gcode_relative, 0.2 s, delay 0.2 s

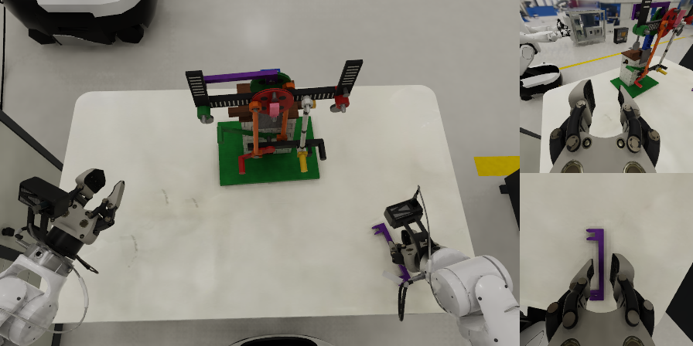R 360 -270 39, 48 13 -86, 27 -96 0, 27. L 458 306 260, 86 -51 -4, -51 -86 0, 40. Camera 186 53 897, 39 -2 -92, -6 -100 0

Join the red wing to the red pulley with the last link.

T1 G91 G1 X0.1 Y0.4 Z-3.8 A0.0 B0.0 C0.0 S0.0
T2 G91 G1 X0.0 Y0.0 Z0.0 A0.0 B0.0 C0.0 S40.7
